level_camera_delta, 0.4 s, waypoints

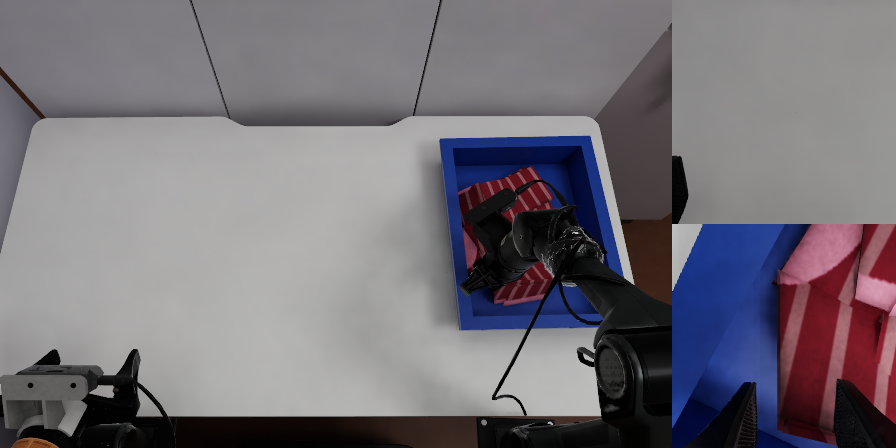R 265 865 263, -2 100 5, 84 -1 54, 30. L -316 702 94, 2 60 80, 100 -2 -1, 100. Camera 951, 0 93 38, 100 0 0

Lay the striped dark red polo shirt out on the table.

R501547499501504502499
